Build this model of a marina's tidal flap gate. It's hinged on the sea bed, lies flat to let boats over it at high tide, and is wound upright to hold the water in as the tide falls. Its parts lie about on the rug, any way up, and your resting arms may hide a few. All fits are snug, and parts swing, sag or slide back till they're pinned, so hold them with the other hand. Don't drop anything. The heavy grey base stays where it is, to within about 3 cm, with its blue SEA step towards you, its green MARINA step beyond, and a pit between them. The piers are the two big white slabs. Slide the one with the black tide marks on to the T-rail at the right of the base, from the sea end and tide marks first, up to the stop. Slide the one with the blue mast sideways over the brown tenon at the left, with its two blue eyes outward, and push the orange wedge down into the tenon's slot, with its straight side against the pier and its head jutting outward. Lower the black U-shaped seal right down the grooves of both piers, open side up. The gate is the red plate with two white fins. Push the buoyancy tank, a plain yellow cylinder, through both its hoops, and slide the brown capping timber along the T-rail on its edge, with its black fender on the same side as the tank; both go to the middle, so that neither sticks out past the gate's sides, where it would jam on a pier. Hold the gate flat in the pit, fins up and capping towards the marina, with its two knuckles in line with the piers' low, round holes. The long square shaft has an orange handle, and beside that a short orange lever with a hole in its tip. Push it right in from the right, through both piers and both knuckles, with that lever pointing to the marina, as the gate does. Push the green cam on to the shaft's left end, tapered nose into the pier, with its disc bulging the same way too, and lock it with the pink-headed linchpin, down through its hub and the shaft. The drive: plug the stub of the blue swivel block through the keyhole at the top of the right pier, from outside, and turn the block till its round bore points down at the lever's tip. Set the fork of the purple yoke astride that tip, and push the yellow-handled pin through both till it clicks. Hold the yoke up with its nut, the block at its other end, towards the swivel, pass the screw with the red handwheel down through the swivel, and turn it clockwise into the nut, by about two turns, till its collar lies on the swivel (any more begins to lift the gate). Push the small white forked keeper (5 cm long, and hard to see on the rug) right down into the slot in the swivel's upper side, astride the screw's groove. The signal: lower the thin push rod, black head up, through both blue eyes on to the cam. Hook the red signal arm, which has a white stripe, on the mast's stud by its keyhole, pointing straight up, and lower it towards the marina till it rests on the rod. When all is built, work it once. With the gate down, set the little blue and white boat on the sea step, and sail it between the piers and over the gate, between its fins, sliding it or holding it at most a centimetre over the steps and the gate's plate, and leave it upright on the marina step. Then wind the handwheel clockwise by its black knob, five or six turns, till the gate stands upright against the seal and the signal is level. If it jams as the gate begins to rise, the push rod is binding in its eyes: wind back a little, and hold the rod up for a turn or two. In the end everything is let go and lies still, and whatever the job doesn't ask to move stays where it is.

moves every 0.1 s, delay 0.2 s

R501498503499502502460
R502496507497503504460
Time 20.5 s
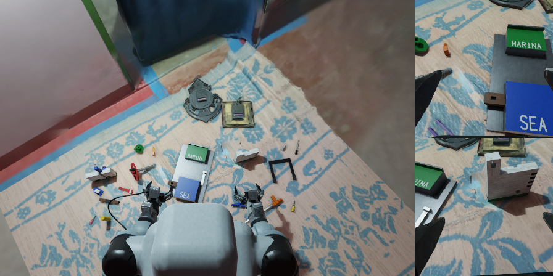C570 R547833313489561578599501513096e573754172 L443831315514557581599497486102e420754171

R505491516495506508460
R507487522493509510479e502519517
R509483527493510511491e504524523
R508482528493509512500
R510485528492511510500
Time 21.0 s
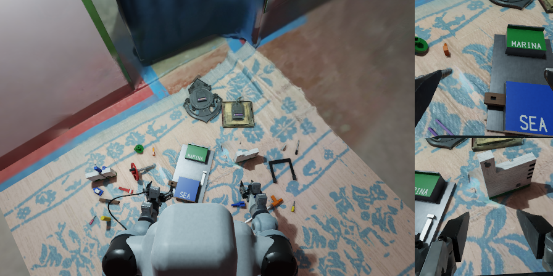C570 R549830320488570570598519498051e574761180 L443831315514557581599497486102e420754171

R511488528492513508500e534520541
R509493528492513505500
R507498525491513504500
R504501525490514504500e510524551
R507501526490514503500e501525554
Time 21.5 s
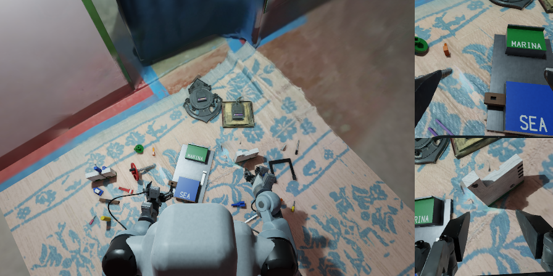C570 R553827332494579561592529472051e578773198 L443831315514557581599497486102e420754171

R507501527490514503500
R507501526490515503500
R506502526490515504500e490516556
R508502526490515504500e502508557
R510511524490516501500
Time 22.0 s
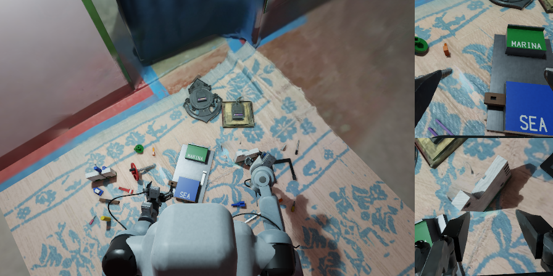C570 R556828343503590544578526443051e575784224 L443831315514557581599497486102e420754171

R505519523491516501500
R502528518492515500500e526490543
R511532516493514496500e514492536
R503528510494510497500
R503528510495510498500
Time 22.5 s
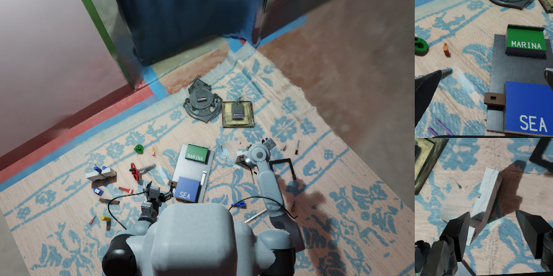C570 R561838354513595528558516420051e577784247 L443831315514557581599497486102e420754171

R506530512495512497500e482502525
R503529510494511498500e482502524
R501524508495509499500
R504520507496508498500
R501518506497506499500
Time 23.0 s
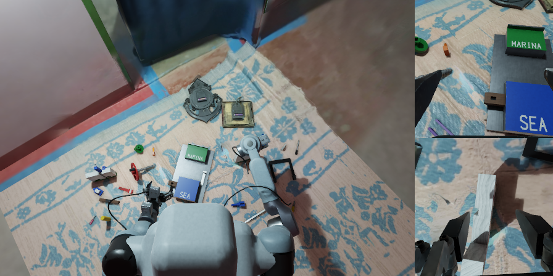C570 R563852360522596516540506409051e573783260 L443831315514557581599497486102e420754171

R500514505497505499500e502494516
R502511504498504499500e506493515
R503507504499502499500
R501507502499503499500
R500507503499503500500
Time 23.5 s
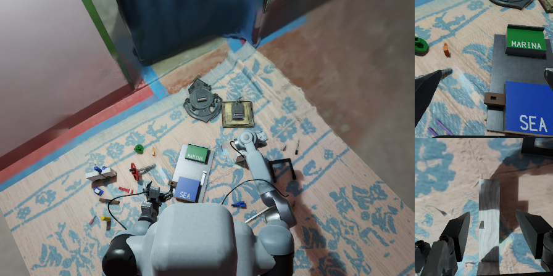C570 R564857362524596511534502406051e572781267 L443831315514557581599497486102e420754171

R499507503498502500500e505494512
R501507503498503499500e507492513
R503505504
R500503501
R499502499
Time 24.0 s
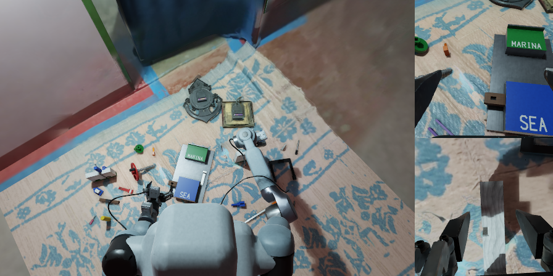C570 R564860363526596508529500404051e572779271 L443831315514557581599497486102e420754171

hold
hold
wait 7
R502505500500500500487
R503511501500500500487
R506518500499500500491
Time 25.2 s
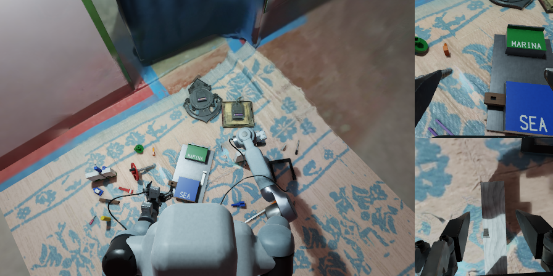C570 R564861363526596508529500404047e572779272 L443831315514557581599497486102e420754171

R507519500e505496504
R506514500e507495504
R508510501
R505510501
R504508500
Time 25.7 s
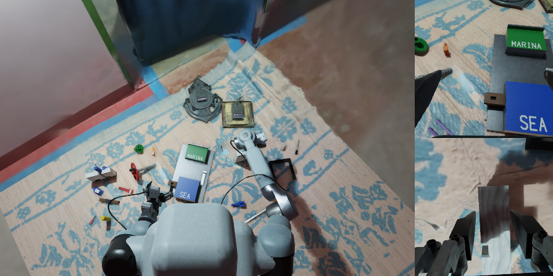C570 R566870364525596507529500404039e573778273 L443831315514557581599497486102e420754171

R502506501
R502505502e506496504
R503506501e507496504
R506504501
R504504500
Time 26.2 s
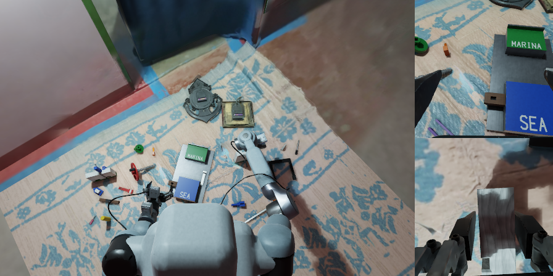C570 R567873364525597507529500404039e573778274 L443831315514557581599497486102e420754171

R502504501
R501503501
hold
R501499502501500500462
R501499502501500500462
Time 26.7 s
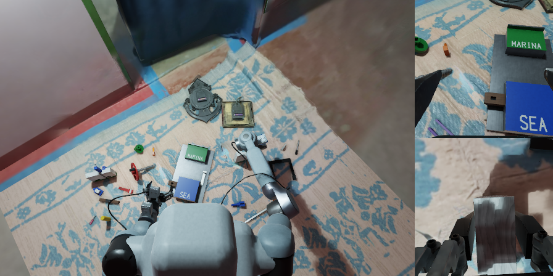C570 R568875364525596507529499404032e574777275 L443831315514557581599497486102e420754171

R501499501500500500474
R501499500500500500476
R501499500500500500476
R502499500500500500476
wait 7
R500494501
R500489501
R495481499501498499490
R490475495500495499490
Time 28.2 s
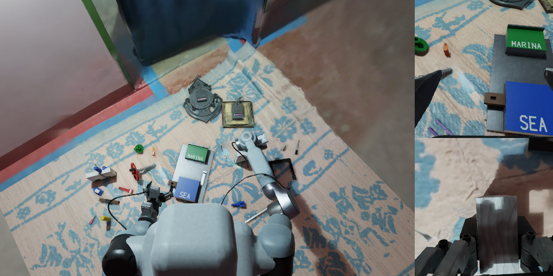C570 R568873363526596507529499404025e575777273 L443831315514557581599497486102e420754171

R479474487500489498490
R472475482501484497490
R469480478500483496490e515498487
R470482480500484496490e514497492
R477485486500487497490
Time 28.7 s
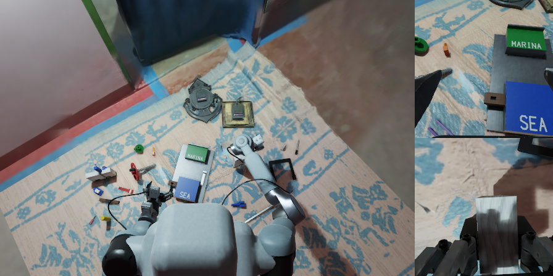C570 R560862355529595511546496412025e580777268 L443831315514557581599497486102e420754171

R475489484500488499490
R473490481500488499490
R473492481500489499490
R474492485501490500490
R470495483500490501490
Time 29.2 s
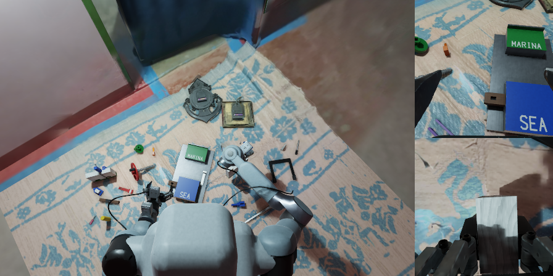C570 R547856345529594517565494424025e587774268 L443831315514557581599497486102e420754171

R467498479499490502490
R468497481500490502490
R469497481500491502490
R468499479500491502490
R479499488500495502490
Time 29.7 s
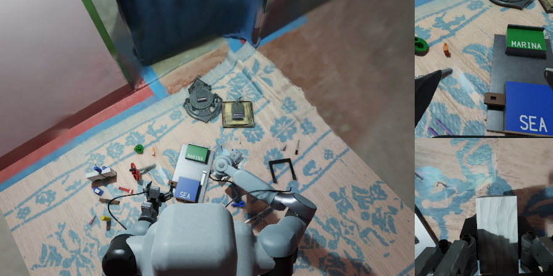C570 R533855335524595520575495435025e590771270 L443831315514557581599497486102e420754171

R478499488500495502490
R473499483500493502490e497498507
R465500478499490503490e495499508
R478499488500494502490
R479502490500494501490
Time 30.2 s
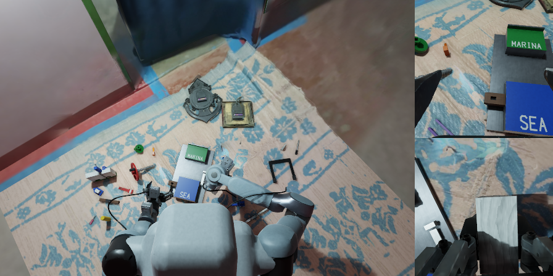C570 R520855326517596521583497445025e588772272 L443831315514557581599497486102e420754171

R474506486500492501490
R467509480499490502490e489503508
R470513481500491501490e488502509
R471515485501491501490
R470517485500490501490
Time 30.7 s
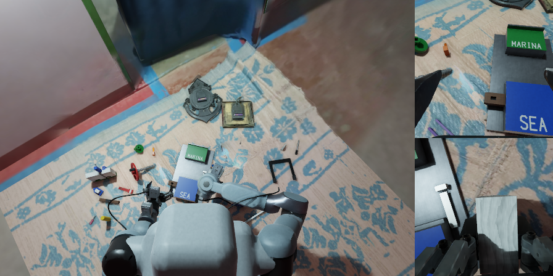C570 R508858319513596523590498456025e584773273 L443831315514557581599497486102e420754171

R482512490499494500490
R484511491500495500490
R482512492501494500490
R479513488499494501490e487501509
R484511491499495500490e490499510
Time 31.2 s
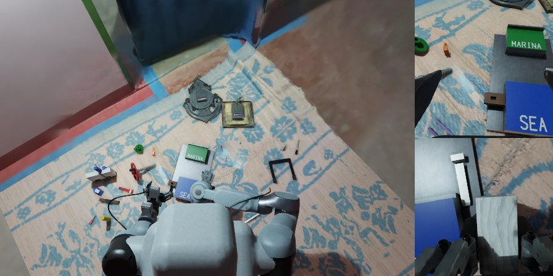C570 R496866312509597525595499468025e578775275 L443831315514557581599497486102e420754171

R491506499501496500490
R490505501501497500490
R491506501
R491505501500498500490
R493505502500497501490e496496510
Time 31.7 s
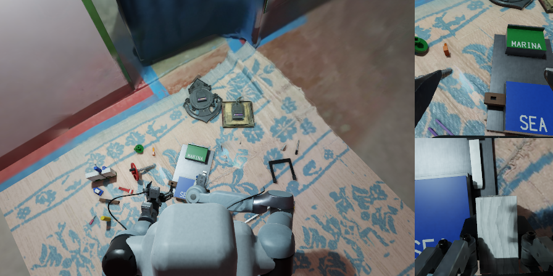C570 R492869311508597525596499473025e574776277 L443831315514557581599497486102e420754171

R494504502e497495511
R496502506
R497502507
R498501505
R498500503
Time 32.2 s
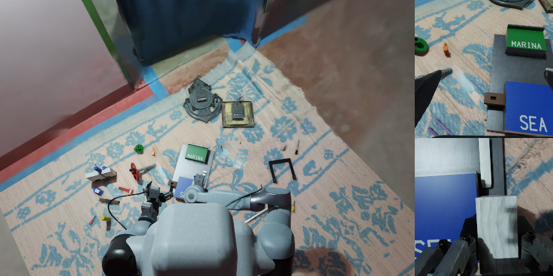C570 R490871312507597525597500475025e572775280 L443831315514557581599497486102e420754171

R497499501e498497506
R497499501e498497505
R498499502
R497500501
R497500500
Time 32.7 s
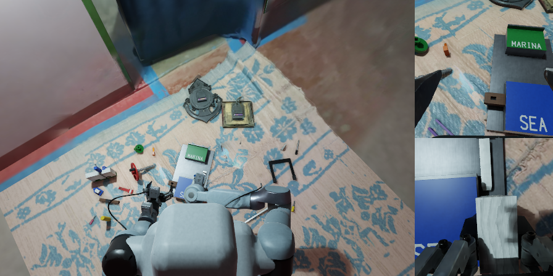C570 R490871313507597525597500475025e572775281 L443831315514557581599497486102e420754171

R498500500
R498499500
R497502502501499500507
R497504503
R497504503
R498502504
R498502505e499495508
R499502505e500494509
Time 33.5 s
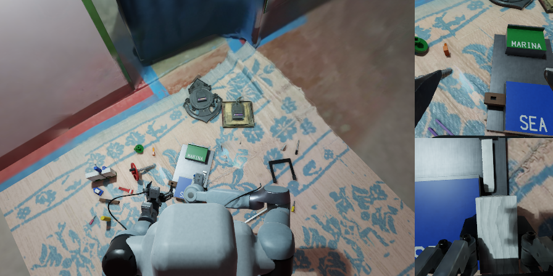C570 R490872314507597525597500476025e571774281 L443831315514557581599497486102e420754171

R501502506
R501502508
R501502511
R502502514
R500500500500500500500
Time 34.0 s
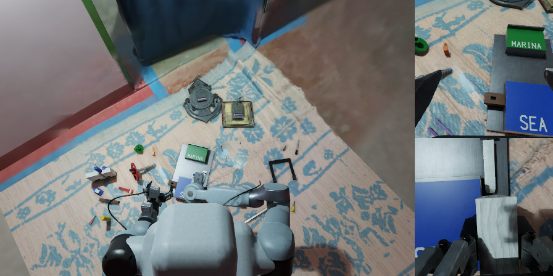C570 R490872315507597524597499476025e571773284 L443831315514557581599497486102e420754171

R500500500
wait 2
R500500499
R500500498
R499499497
R499498495501500501500
R499497495
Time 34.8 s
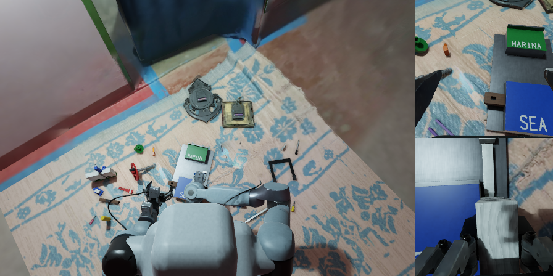C570 R490872315507597524597499476025e571773284 L443831315514557581599497486102e420754171

R499498495e501495507
R497499498e499495508
R498499502
R497499501
R498499500
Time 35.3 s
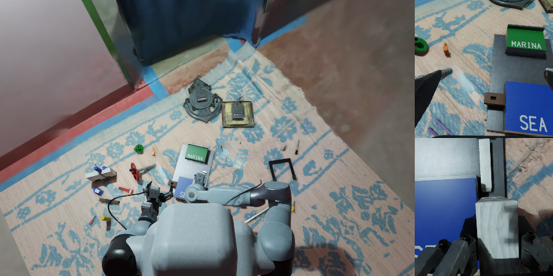C570 R490872313506597525597500476025e572772285 L443831315514557581599497486102e420754171

R498499500
R498499501
R498499501
R498499500
R498502502502499500500
R497504504
R498503503
R499502502
R499501503
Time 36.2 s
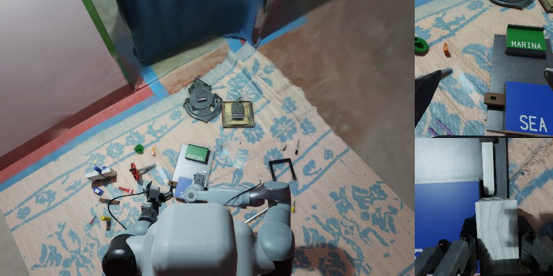C570 R490872314506596526597500476025e572772285 L443831315514557581599497486102e420754171

R500501504e498496507
R500501506e498495508
R501501507
R502501508
R503501511
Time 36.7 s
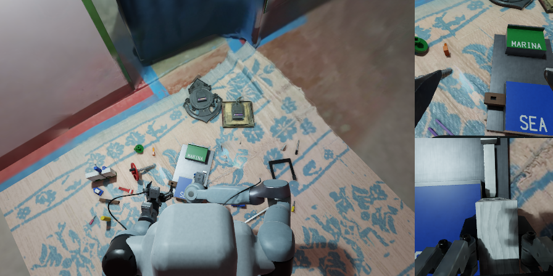C570 R490872315506596526597500477025e571771287 L443831315514557581599497486102e420754171

R503501514
R504501516
R500500500500500500500
R500500500
R499500498
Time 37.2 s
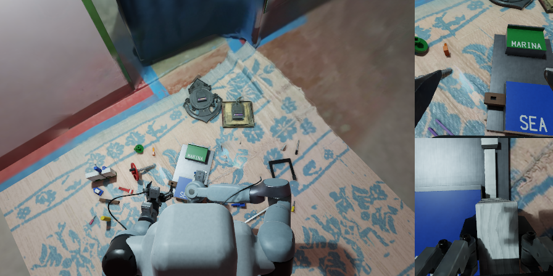C570 R491872318506596526597500477025e571770288 L443831315514557581599497486102e420754171

R499500498
hold
hold
hold
hold
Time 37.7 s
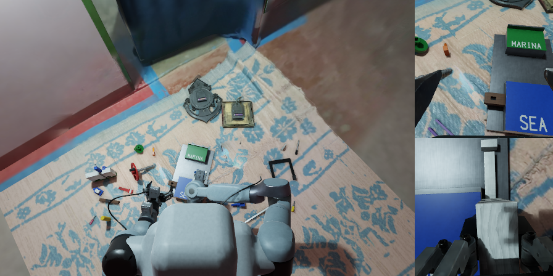C570 R491872317506597525597500477025e571770288 L443831315514557581599497486102e420754171

R500501499502500500500
R499502498503501499500
R500501500
R501501502501500500500
R502500504
R502500505502500500500
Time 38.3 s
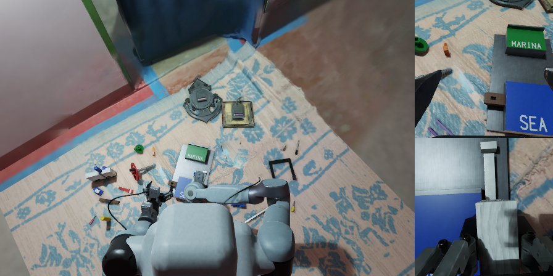C570 R490872318507596528597500476025e571770288 L443831315514557581599497486102e420754171

R502501505
R501502503500500500500e499495507
R502502506e499494509
R503501511
R504502513
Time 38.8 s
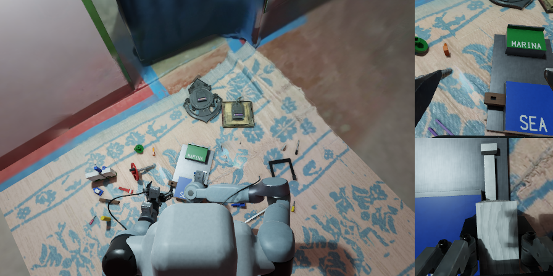C570 R491872318507596527597500477025e571769289 L443831315514557581599497486102e420754171

R504502516
R500500500500500500500
R500500500
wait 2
R501500502
R501500504
R502500506
R502500508
R503498509
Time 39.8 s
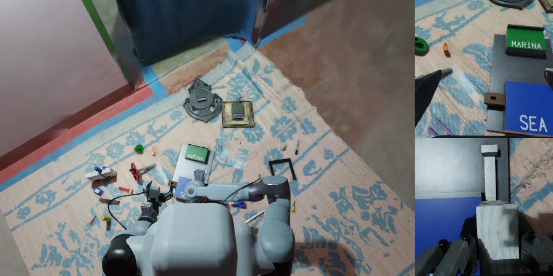C570 R491872319507596527597499478025e571768290 L443831315514557581599497486102e420754171

R504496510
R504496510
R504499511e502493507
R502503514501501502500e501495506
R501504514
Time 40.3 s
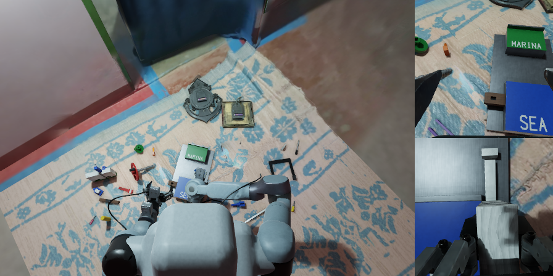C570 R491872321506596526597500477025e571767291 L443831315514557581599497486102e420754171

R503499511501500499500
R505494511500500497500
R506489509499501496500
R503493512501501499500
R500500500500500500500
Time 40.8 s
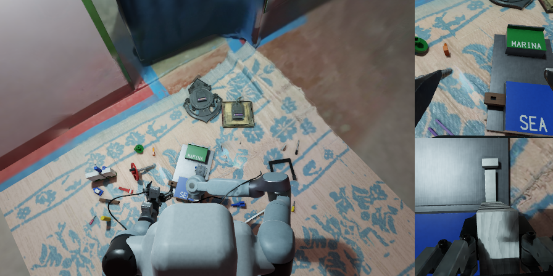C570 R492872324507597525597498478026e571766293 L443831315514557581599497486102e420754171

R500500500
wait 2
R501500503
R502500506
R502499507502501502500
R504497509504501505500
R505494509503501503500
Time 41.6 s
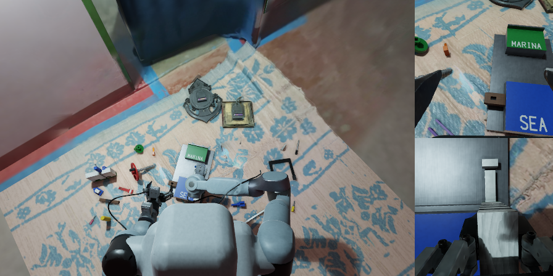C570 R492872324505597525598500478025e571766294 L443831315514557581599497486102e420754171

R504492509499501499500
R502496513498502495500
R499500516499503493500
R500500515499502494500
R501496516502500501507e501492508
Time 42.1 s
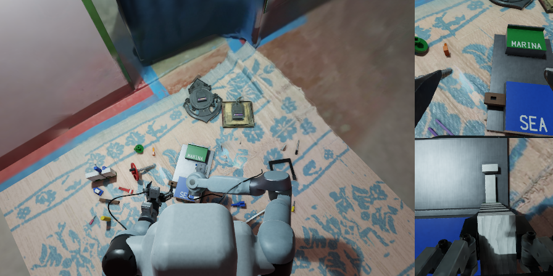C570 R492871325510597522597495476027e572764294 L443831315514557581599497486102e420754171

R502490516506500506500e518490503
R505486515508499506500
R503489506503499502500
R502498505499499500507
R502500508498500498500
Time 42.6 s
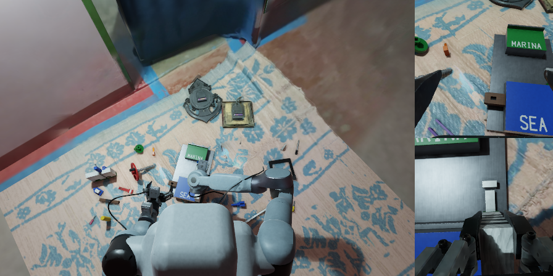C570 R494868330506596527597501477025e572762296 L443831315514557581599497486102e420754171

R503498509499500497500
R503493506499500497500
R503492507
R500500500500500500500
R500500500
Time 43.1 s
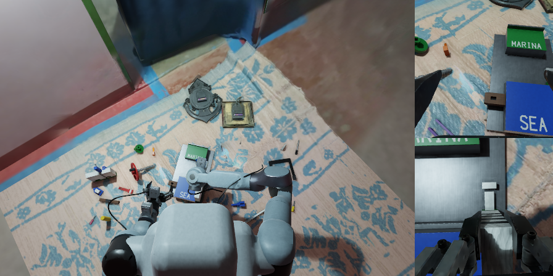C570 R494867331508597524598497478026e571761298 L443831315514557581599497486102e420754171

hold
hold
R500500497
R499500494
R497500488
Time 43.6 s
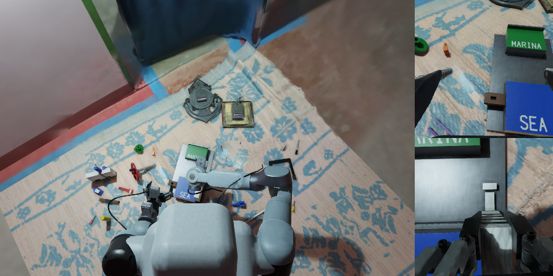C570 R494867331508597524598497478026e571762298 L443831315514557581599497486102e420754171

R495500482
R493501477499500501500
R494502478
R494502477
R493502475499500501500e497501500
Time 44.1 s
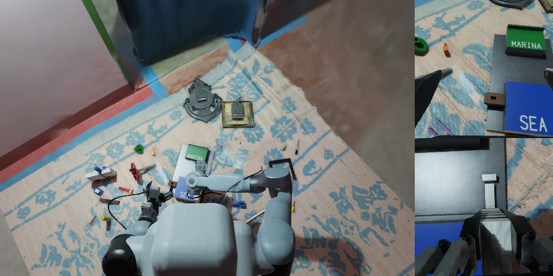C570 R493866326508596526597498476025e571763297 L443831315514557581599497486102e420754171

R494503476e497501501
R495503479
R496503485
R498506489
R499508490
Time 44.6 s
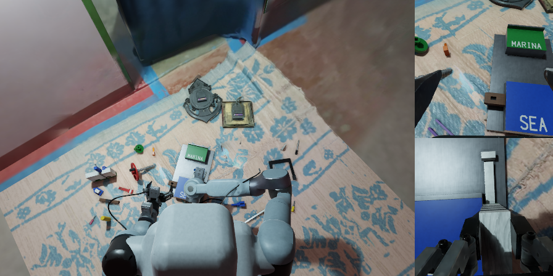C570 R491866318507596525597499476025e571763296 L443831315514557581599497486102e420754171

R499508490
R500509491e497499502
R501511491e497499503
R501510493
R502510493
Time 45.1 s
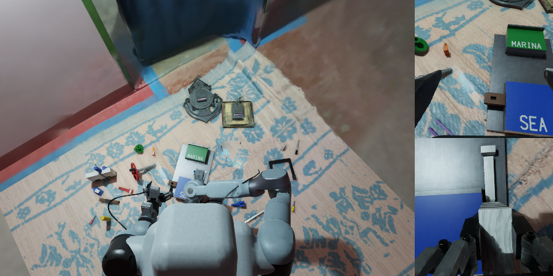C570 R490868317507596526597500476025e570763296 L443831315514557581599497486102e420754171

R502510493
R502508494
R502506494
R502505494
R502505494
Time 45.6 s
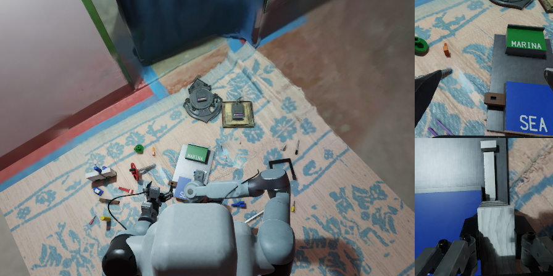C570 R490870317507596526597500476025e569764296 L443831315514557581599497486102e420754171

R502505494
R502505494
R502505494
R502505494
R501504497505500498500
R500502499510500497500
R500502498506500498500
R500503498
R500502500
R501502501
R501502503
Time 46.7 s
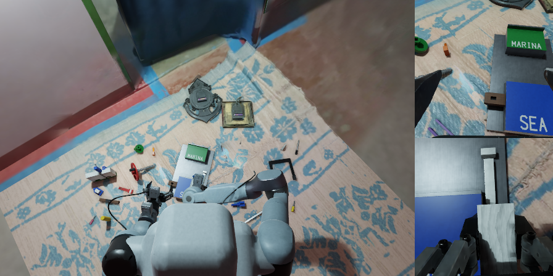C570 R490870317509594534597499476025e567765296 L443831315514557581599497486102e420754171

R502502504
R503502508
R504502511
R504502514
R505501516
R505501517
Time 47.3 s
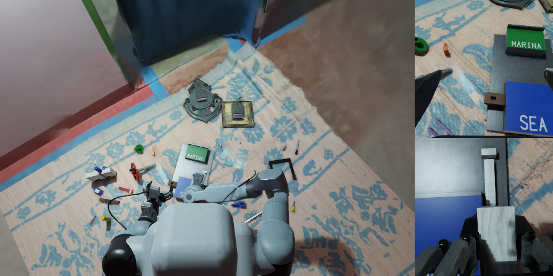C570 R491871319509594533597499476025e568764296 L443831315514557581599497486102e420754171

R505500516
R505500516
R505500516
R505500517
R505500516
